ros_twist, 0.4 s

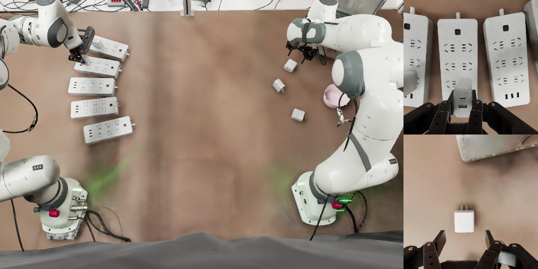R 615 -520 92, 0 0 -100, -60 -80 0, 70. L 626 499 94, -1 0 -100, -98 21 1, 29. Camera -169 -28 1210, 34 -2 -94, -3 -100 1

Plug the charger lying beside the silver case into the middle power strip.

right_twist: {linear: {x: -0.002, y: 0.000, z: 0.000}, angular: {x: 0.00, y: 0.00, z: 0.00}}
right_gripper: {position: 0.070}
left_twist: {linear: {x: 0.000, y: 0.000, z: -0.001}, angular: {x: 0.00, y: 0.00, z: 0.00}}
left_gripper: {position: 0.000}
